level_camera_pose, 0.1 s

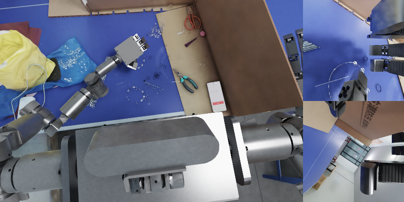R 470 565 258, -12 34 93, 3 94 -34, 124, tips -60 -28 152, -103 -170 146, -79 -190 142, -5 -90 64. L -81 862 413, -9 97 22, 46 -16 88, 20, tips -57 92 118, -57 116 114, -33 139 122, -11 105 33. Camera 910, 0 99 17, 100 0 0
R617641315488534593503594466124t500500500i500500500m500500500r500500500 L480715353491597522546484588020t500500500i500500500m500500500r500500500

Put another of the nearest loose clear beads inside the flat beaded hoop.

L480712354491597523546484587023
